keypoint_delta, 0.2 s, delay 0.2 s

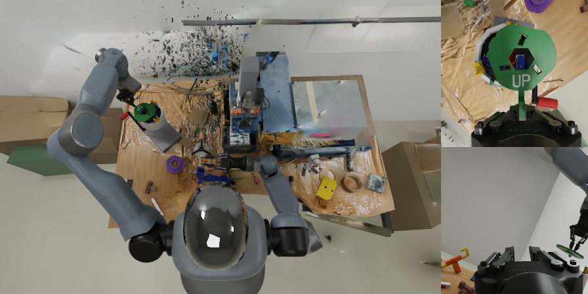R -92 1041 334, -99 -16 1, 8 -43 90, 24. L -425 996 600, -15 99 6, -57 -4 -82, 10. Camera 1283, -1 93 36, 100 1 0

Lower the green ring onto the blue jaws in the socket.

R500500500500502496501498504 L503505508508500507496500491
